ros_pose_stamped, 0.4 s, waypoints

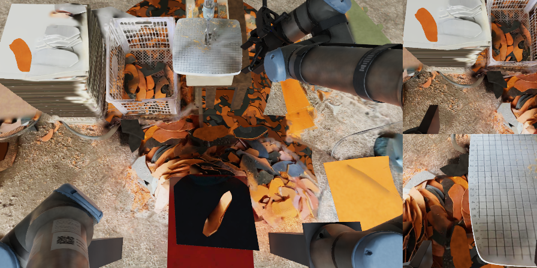R 582 -163 66, 3 60 -80, 100 -7 -1, 88. L 372 453 412, 47 2 -88, 3 -100 -1, 88. Camera 74 -9 758, 35 -2 -94, -2 -100 1
right_pose: {position: {x: 0.5824, y: -0.1626, z: 0.0662}, orientation: {x: -0.693, y: -0.647, z: -0.230, w: 0.221}}
right_gripper: {position: 0.0876}
left_pose: {position: {x: 0.3717, y: 0.4529, z: 0.4120}, orientation: {x: -0.970, y: -0.014, z: -0.245, w: 0.008}}
left_gripper: {position: 0.0876}

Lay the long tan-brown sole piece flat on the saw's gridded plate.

right_pose: {position: {x: 0.5828, y: -0.1578, z: 0.0568}, orientation: {x: -0.683, y: -0.656, z: -0.232, w: 0.224}}
left_pose: {position: {x: 0.4215, y: 0.4058, z: 0.3605}, orientation: {x: -0.952, y: 0.220, z: -0.213, w: 0.008}}
